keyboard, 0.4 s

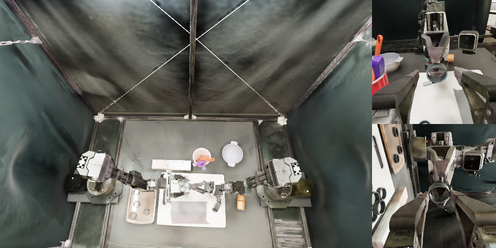R 33 1085 196, -100 1 1, -1 -100 0, 31. L 13 1080 196, 100 1 -2, -2 1 -100, 51. Camera 1234, 0 89 45, 100 0 0

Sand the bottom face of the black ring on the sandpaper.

R> x17 L> f1
